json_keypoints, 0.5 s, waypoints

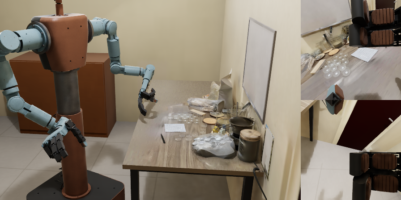R 465 -453 178, 67 23 -70, -22 97 11, 145, tips -79 -43 124, -125 -204 92, -101 -217 86, -14 -82 62, 5 -92 53. L 379 384 106, 83 37 -42, 35 -93 -12, 147, tips -81 47 121, -118 210 87, -92 222 82, -12 82 61, 8 92 53. Base. Head 0 39. Camera 1322 -1324 840, -46 82 -34, 87 49 0
{"right": {"points": [383.8, -481.2, 261.7, 482.4, -533.1, 168.2, 446.9, -373.5, 187.0], "thumb": [-78.7, -42.7, 123.6], "index": [-125.4, -203.7, 91.6], "middle": [-100.6, -217.1, 86.0], "ring": [-14.2, -81.7, 61.8], "little": [5.5, -91.7, 52.7]}, "left": {"points": [279.4, 339.4, 156.4, 407.8, 306.3, 95.2, 349.5, 461.0, 115.9], "thumb": [-80.9, 46.9, 120.7], "index": [-118.0, 210.3, 86.8], "middle": [-92.3, 222.2, 82.1], "ring": [-12.1, 82.3, 61.0], "little": [8.3, 91.6, 52.7]}, "base": [0.0, 0.0, 0.000], "head": [0.000, 0.685]}

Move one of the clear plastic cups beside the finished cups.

{"right": {"points": [383.8, -481.0, 261.7, 482.2, -532.8, 168.1, 447.0, -373.6, 186.9], "index": [-125.5, -203.8, 91.5]}, "left": {"points": [279.4, 339.4, 156.5, 407.8, 306.3, 95.1, 349.3, 461.0, 115.8], "index": [-118.0, 210.3, 86.7]}, "base": [24.5, 1.0, -0.045]}
